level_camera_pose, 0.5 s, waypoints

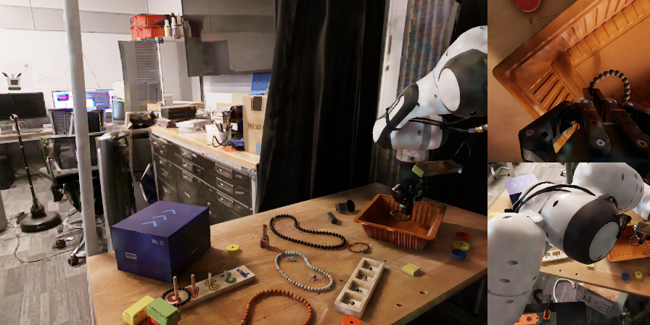R 510 417 952, 2 100 -1, -96 2 -28, 6. Camera 466, -1 25 97, 100 3 0
R628604488502600499404502472006

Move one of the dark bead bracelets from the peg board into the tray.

R628609489500600500405500470000
